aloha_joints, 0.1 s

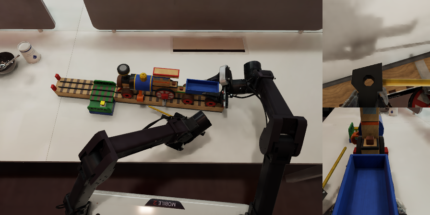R joints 1 133 110 -55 -76 -80, 474 -132 136, 4 97 -25, 100 -4 0, 52. L joints -55 121 93 -37 -33 153, 361 -48 65, 61 1 -79, 27 94 23, 18. Camera 15 5 878, 43 4 -90, 8 -100 0
[-0.961, 2.112, 1.629, -0.644, -0.580, 2.675, 0.20, 0.016, 2.314, 1.919, -0.965, -1.319, -1.389, 0.59]

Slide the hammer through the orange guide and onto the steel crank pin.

[-0.938, 2.106, 1.625, -0.631, -0.580, 2.699, 0.00, 0.016, 2.314, 1.919, -0.965, -1.319, -1.389, 0.12]
